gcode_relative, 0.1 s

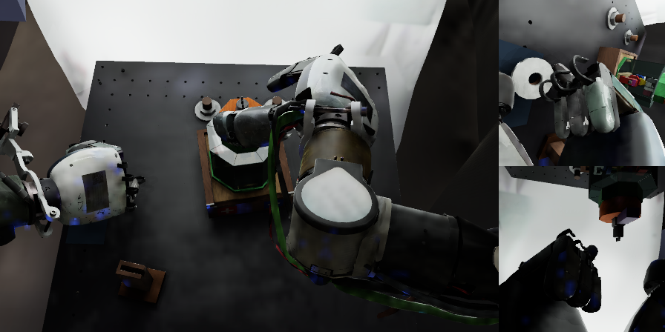R 491 -29 223, 65 74 -19, -72 68 18, 68, tips 37 118 69, 41 25 77, 23 74 2, 36 73 -13, 47 71 -29. L 489 203 30, 21 6 -98, 34 -94 1, 48, tips 34 -108 78, 31 -33 82, 25 -73 17, 41 -70 5, 56 -67 -8. Camera 165 -14 701, 46 -1 -89, -2 -100 0

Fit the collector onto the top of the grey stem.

T1 G91 G1 X-2.2 Y-1.7 Z-0.5 A2.9 B-0.6 C-1.2 S73.3
T2 G91 G1 X0.5 Y-6.2 Z12.6 A-1.3 B-0.3 C-0.7 S0.0
